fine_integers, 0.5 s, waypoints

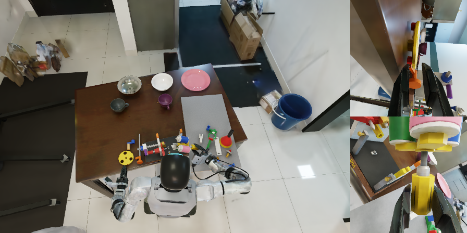R 275 -100 140, 69 71 -16, 58 -40 71, 27. L 160 303 23, 99 5 -14, 14 0 99, 18. Camera -181 -16 1235, 51 3 -86, 7 -100 0
27456,-10015,13974,16614,17227,20305,2681,15958,30349,2264,12883,13444,11795,1766

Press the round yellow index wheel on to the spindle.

27480,-10080,13912,16660,17184,20320,1580,17954,30481,2064,12858,13606,11764,1686
